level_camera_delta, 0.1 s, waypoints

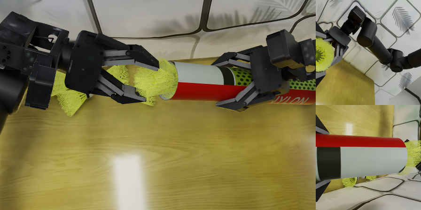R 115 663 253, -84 54 -7, -13 -8 99, 66. L -19 560 225, 94 28 -19, -34 71 -61, 52. Camera 844, 0 95 31, 100 0 0

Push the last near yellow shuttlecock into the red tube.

R500500500500500500459 L508504500500500501498
